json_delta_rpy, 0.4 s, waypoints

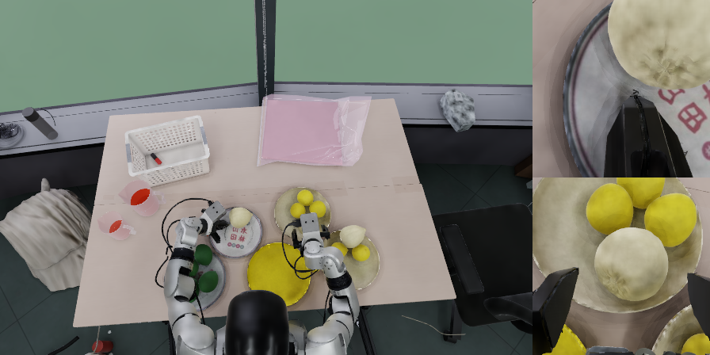R 344 -148 78, 70 -2 -72, 10 -99 12, 82. L 382 125 16, 32 -58 -75, -77 -62 15, 0. Camera 22 -19 1097, 44 1 -90, 0 -100 -1

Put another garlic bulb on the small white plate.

{"right": {"position": {"x": 30.9, "y": -3.8, "z": -44.7}, "rotation": {"roll": -2.2, "pitch": -4.9, "yaw": -2.3}, "grip": 0.99}, "left": {"position": {"x": -8.0, "y": 4.7, "z": -13.7}, "rotation": {"roll": 1.3, "pitch": 2.3, "yaw": 1.1}}}
